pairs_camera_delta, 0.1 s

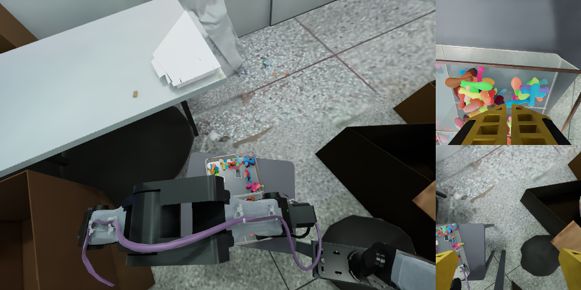R 398 -80 269, 14 -11 98, 99 9 -13, 93. L 130 239 616, 5 38 92, 23 90 -38, 0. Camera 561, -7 -38 -92

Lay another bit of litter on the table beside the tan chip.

R: position x=+0 y=+0 z=+0 rotation rx=+0.0 ry=+0.1 rz=+0.0 | L: position x=-22 y=-33 z=-10 rotation rx=+0.0 ry=+0.3 rz=-1.1
